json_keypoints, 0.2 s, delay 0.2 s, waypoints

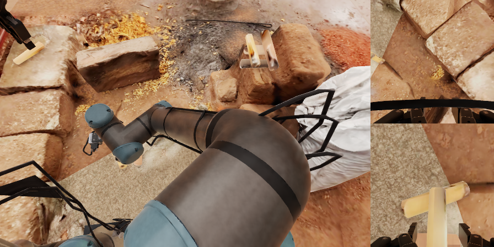R 358 201 81, 0 -1 -100, 100 4 0, 65. L 624 446 431, 0 0 -100, 61 79 0, 42. Camera 83 2 841, 45 -9 -89, -10 -99 5
{"right": {"points": [358.2, 201.8, 200.9, 315.7, 199.5, 81.0, 400.2, 202.5, 80.8]}, "left": {"points": [623.8, 445.8, 550.7, 642.8, 470.3, 430.7, 604.5, 421.2, 430.8]}}

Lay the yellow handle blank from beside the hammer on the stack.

{"right": {"points": [357.8, 201.0, 184.5, 315.3, 198.3, 64.5, 400.4, 201.8, 64.5]}, "left": {"points": [622.7, 446.2, 550.7, 641.7, 470.8, 430.7, 603.9, 421.4, 430.7]}}
